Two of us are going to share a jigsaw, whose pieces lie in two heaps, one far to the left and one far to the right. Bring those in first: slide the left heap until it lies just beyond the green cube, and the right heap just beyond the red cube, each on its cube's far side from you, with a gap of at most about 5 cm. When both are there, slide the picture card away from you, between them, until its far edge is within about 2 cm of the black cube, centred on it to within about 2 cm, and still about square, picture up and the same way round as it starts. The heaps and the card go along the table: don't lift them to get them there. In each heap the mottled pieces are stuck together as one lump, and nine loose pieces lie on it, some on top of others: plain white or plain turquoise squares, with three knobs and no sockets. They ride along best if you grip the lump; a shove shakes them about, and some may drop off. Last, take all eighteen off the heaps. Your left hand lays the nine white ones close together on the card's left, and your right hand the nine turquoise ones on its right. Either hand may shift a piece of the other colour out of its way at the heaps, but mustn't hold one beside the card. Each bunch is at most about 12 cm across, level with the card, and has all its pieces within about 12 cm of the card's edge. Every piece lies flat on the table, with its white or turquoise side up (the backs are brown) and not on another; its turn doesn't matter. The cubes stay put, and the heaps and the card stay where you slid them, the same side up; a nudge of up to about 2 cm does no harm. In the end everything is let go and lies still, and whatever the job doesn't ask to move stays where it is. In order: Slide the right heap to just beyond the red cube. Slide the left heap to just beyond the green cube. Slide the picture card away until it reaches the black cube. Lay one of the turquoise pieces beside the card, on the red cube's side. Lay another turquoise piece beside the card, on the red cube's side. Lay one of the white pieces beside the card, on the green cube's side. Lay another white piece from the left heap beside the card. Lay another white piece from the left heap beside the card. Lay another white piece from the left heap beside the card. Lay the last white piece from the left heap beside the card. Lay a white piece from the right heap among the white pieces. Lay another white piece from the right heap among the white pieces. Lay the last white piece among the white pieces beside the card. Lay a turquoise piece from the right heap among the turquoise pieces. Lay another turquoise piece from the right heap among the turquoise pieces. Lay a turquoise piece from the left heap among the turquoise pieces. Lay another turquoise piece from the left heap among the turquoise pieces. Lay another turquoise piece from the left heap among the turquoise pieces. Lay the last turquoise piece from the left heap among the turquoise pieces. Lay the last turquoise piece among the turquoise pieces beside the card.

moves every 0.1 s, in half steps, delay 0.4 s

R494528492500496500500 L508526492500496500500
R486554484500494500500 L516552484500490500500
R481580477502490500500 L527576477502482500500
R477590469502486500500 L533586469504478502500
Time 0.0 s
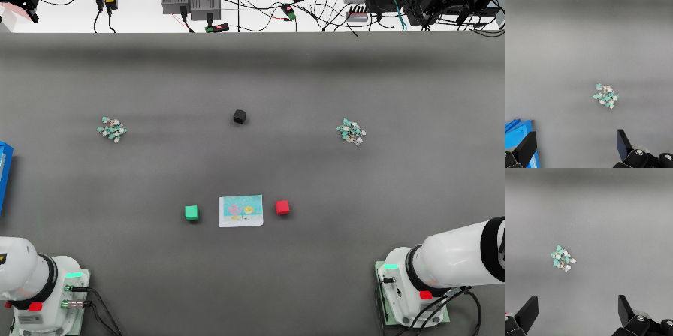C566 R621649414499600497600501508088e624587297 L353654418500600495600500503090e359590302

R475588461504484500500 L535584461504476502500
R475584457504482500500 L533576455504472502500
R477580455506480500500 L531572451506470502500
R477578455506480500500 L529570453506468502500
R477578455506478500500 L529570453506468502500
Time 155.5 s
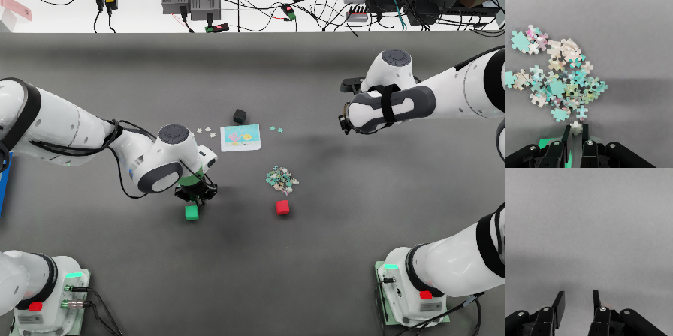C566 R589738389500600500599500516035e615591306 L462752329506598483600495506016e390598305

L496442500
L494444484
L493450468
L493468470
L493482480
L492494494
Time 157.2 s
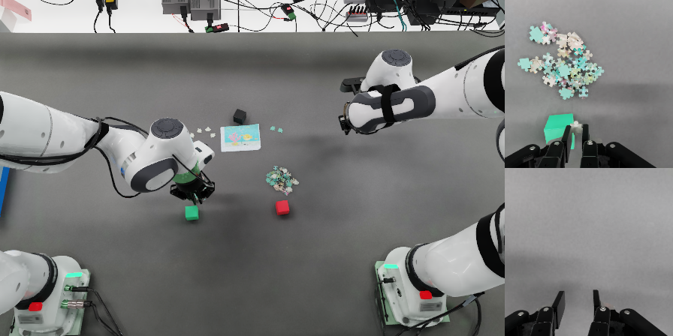C566 R589738389500600500599500516035e615591306 L461741328507598483600494506016e386592297

L515532604496506506490
L515534600496506504490
L513536604496506504490
L511536606496506506490
L509536602498506506490
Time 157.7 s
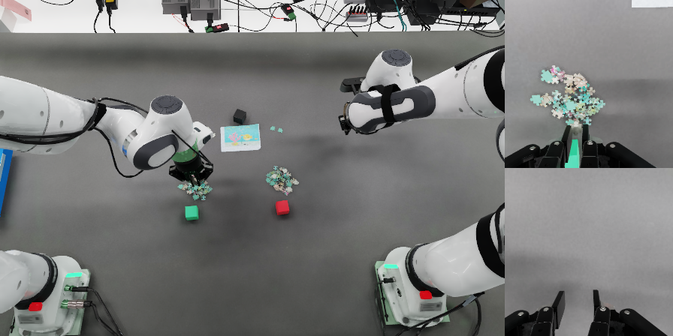C566 R589738389500600500599500516035e615591306 L459739343506598483600495505016e385594301

L511536604498506506490
L511538606498506506490
L509538602498506506490
L509542608500504504490
L507544610
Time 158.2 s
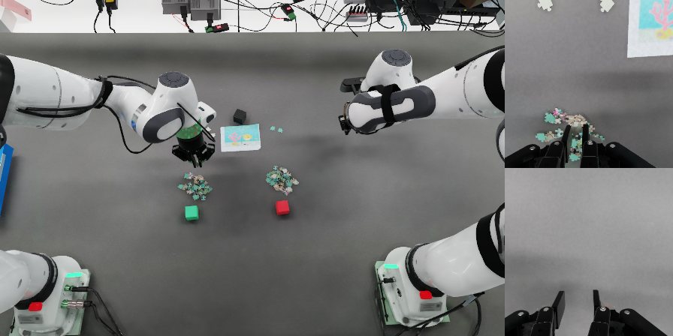C566 R589738389500600500599500516035e615591306 L459740359503598481600497503016e387600311

L505546604
L503550600
L503556598500504506490
L504556572500504506490
L507556550
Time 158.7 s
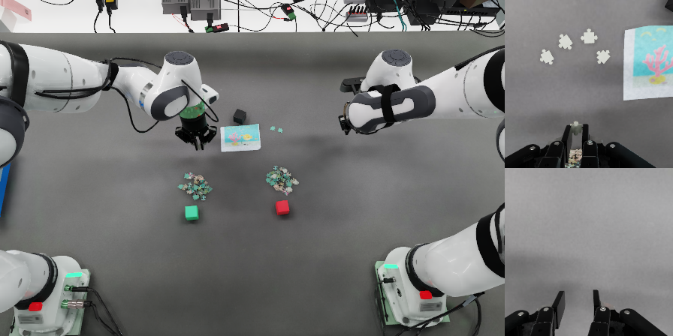C566 R589738389500600500599500516035e615591306 L460741376502598481600498502016e388607319

L507554528
L504548518
L502544516
L502540516
L502538516504502504490
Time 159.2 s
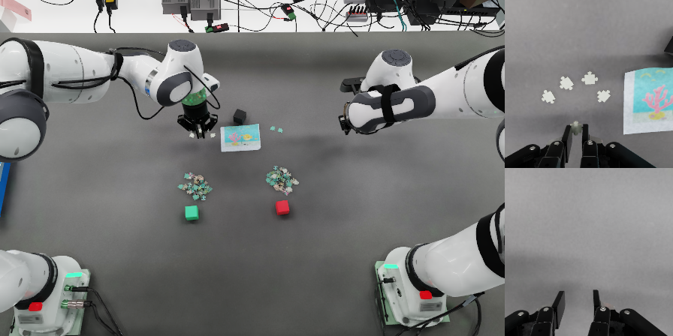C566 R589738389500600500599500516035e615591306 L460745388502598480600498501016e390615326

L502538516504502504490
L504538516504502504490
L504538516504502504490
L504540516504502504490
L504540518504502504490
